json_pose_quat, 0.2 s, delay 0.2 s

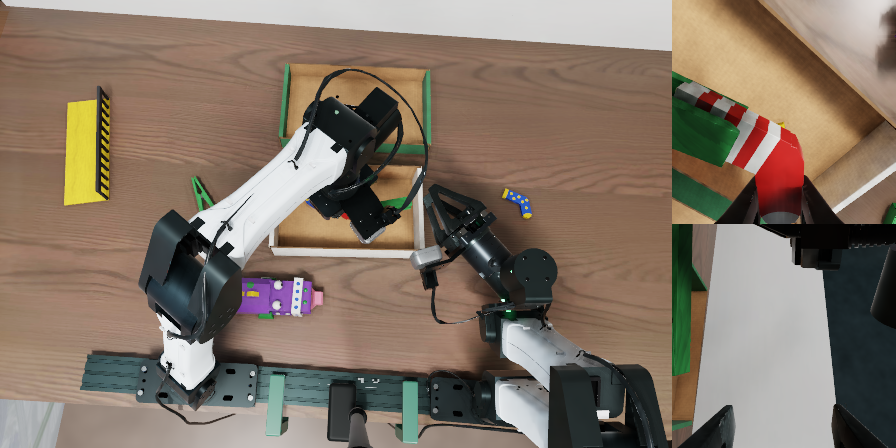R 300 -118 205, 72 69 5, -6 -1 100, 45. L 300 29 153, 1 -1 -100, -69 73 -1, 18. Camera 10 23 925, 31 1 -95, 6 -100 1
{"right": {"position": [0.300, -0.118, 0.205], "rotation": [0.298, 0.260, 0.638, 0.661], "gripper": 0.045}, "left": {"position": [0.300, 0.029, 0.153], "rotation": [0.001, -0.371, 0.929, -0.004], "gripper": 0.018}}

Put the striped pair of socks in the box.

{"right": {"position": [0.299, -0.118, 0.206], "rotation": [0.297, 0.260, 0.638, 0.661], "gripper": 0.046}, "left": {"position": [0.299, 0.007, 0.081], "rotation": [-0.031, -0.341, 0.940, 0.011], "gripper": 0.000}}
